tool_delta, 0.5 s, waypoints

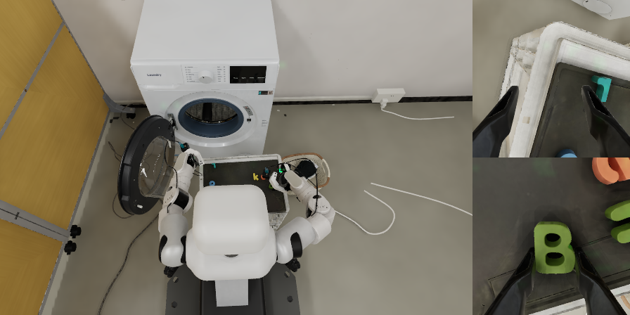R 181 1130 444, -30 95 8, 27 0 96, 24. L -169 1086 537, 13 89 45, 89 -30 34, 40. Camera 1608, 1 89 46, 100 -1 0

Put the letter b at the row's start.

R510500483500500501493 L500500500500500500501
